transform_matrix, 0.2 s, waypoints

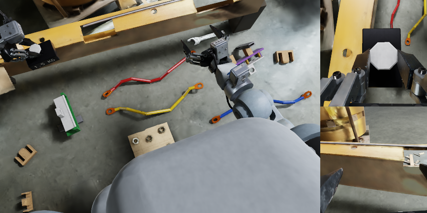R 417 -212 375, 95 14 -28, 14 -99 -1, 101. L 516 250 409, 3 -47 -88, -100 -7 0, 32. Camera 101 23 1206, 16 -6 -98, -35 -94 0
right matrix: 0.281 0.139 0.950 0.417 0.025 -0.990 0.137 -0.212 0.960 -0.014 -0.281 0.375; gripper: 0.101
left matrix: 0.057 -0.998 0.034 0.516 -0.881 -0.066 -0.469 0.250 0.470 -0.004 -0.882 0.409; gripper: 0.032

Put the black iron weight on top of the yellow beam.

left matrix: 0.010 -1.000 0.025 0.552 -0.874 -0.021 -0.486 0.242 0.486 -0.017 -0.874 0.416; gripper: 0.000
